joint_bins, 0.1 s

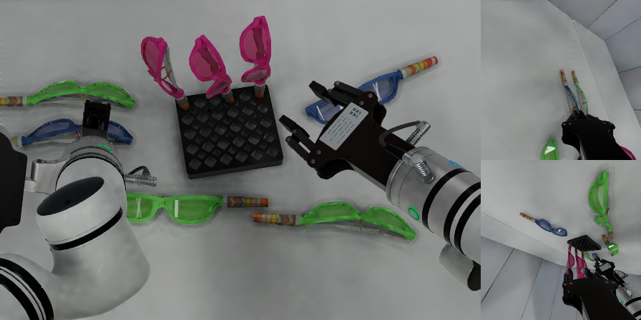R joints 7 114 -121 -83 16 14 167, 454 -53 130, 77 47 -44, -61 75 -27, 38. L joints -46 -117 -49 -45 2 43 33, 515 173 25, 65 9 -75, 74 -29 61, 6. Camera 105 61 788, 42 -6 -91, -13 -99 0

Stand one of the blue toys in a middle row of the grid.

137 120 126 119 127 152 126 151 130 129 127 124 127 130 129 16
